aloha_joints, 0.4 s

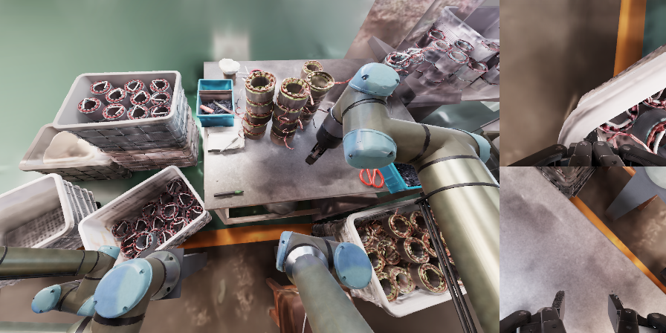R joints 75 -114 122 -99 -90 -60, 341 -266 984, 0 -1 -100, -71 70 -1, 48. L joints 166 -20 133 -203 -91 161, -46 677 437, 1 1 -100, 99 10 1, 0. Camera 73 7 1496, 42 -8 -90, -7 -100 5
[2.896, -0.356, 2.324, -3.552, -1.580, 2.807, 0.00, 1.303, -1.994, 2.124, -1.720, -1.578, -1.048, 0.54]

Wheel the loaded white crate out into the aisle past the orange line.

[2.929, -0.337, 2.347, -3.592, -1.570, 2.848, 0.00, 1.303, -1.994, 2.124, -1.720, -1.578, -1.048, 0.55]
